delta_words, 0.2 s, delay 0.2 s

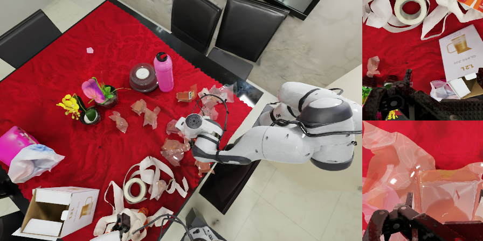R 54 998 224, 1 100 0, 14 0 -99, 88. L -231 635 -157, -37 89 26, -58 0 -82, 87. Camera 1022, 0 95 32, 100 0 0

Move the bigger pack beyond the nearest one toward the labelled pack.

R left 1 down 8 near 1 tipaway 0 close 40
